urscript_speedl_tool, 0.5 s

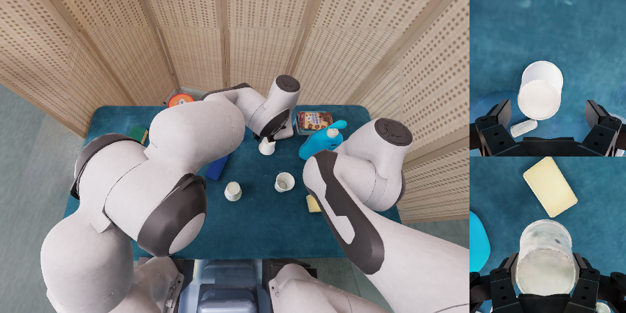R 302 655 186, 0 100 0, -48 0 -87, 54. L 151 753 390, 1 100 2, -97 1 -23, 78. Camera 871, 1 93 37, 100 -1 0

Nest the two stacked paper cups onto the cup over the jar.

speedl(in_tool([0.000, 0.001, 0.000, 0.00, 0.00, 0.00]), a=5) # right
rq_move(212) # right
speedl(in_tool([0.000, -0.001, 0.000, -0.01, 0.01, 0.01]), a=5) # left
rq_move(21) # left
